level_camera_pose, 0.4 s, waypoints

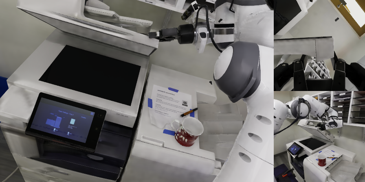R 142 412 721, -97 23 -8, -10 -67 -74, 54. Camera 727, 15 70 70, 98 -21 0
R536603430403523492490433426054

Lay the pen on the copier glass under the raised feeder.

R554603427406532487490438422054
